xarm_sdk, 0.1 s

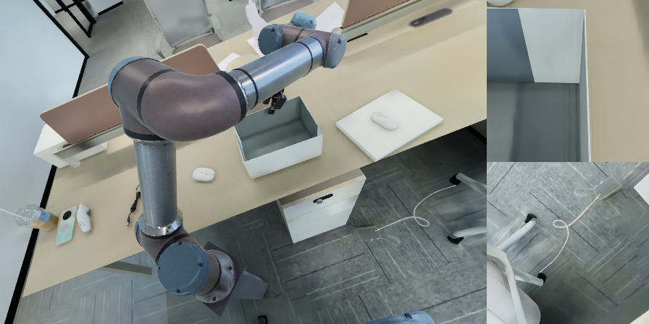R 371 -348 668, 46 0 -89, 2 100 1, 87. L 618 376 389, -35 35 -87, 71 70 -1, 56. Camera 88 -1 1012, 35 45 -82, 49 -84 -25
right.set_servo_cartesian([371.1, -347.9, 668.4, 179.3, 27.5, 178.8])
right.set_gripper_position(845)
left.set_servo_cartesian([618.2, 375.8, 389.4, -179.6, -30.0, 134.2])
left.set_gripper_position(541)

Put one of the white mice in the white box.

left.set_servo_cartesian([626.6, 367.2, 407.3, -179.6, -30.0, 134.2])
left.set_gripper_position(791)
